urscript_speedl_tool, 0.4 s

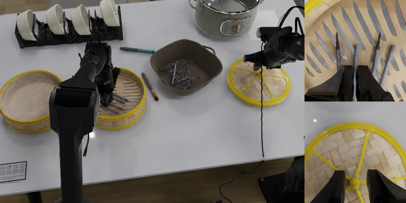R 376 892 812, -2 90 44, 100 1 4, 24. L -139 922 689, 0 100 0, 45 0 89, 2. Camera 966, 1 80 60, 100 -1 0

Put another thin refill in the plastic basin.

speedl(in_tool([0.000, 0.000, 0.000, 0.00, 0.00, 0.00]), a=5) # right
rq_move(187) # right
speedl(in_tool([-0.002, 0.008, -0.139, -0.32, 0.07, 0.29]), a=5) # left
rq_move(255) # left
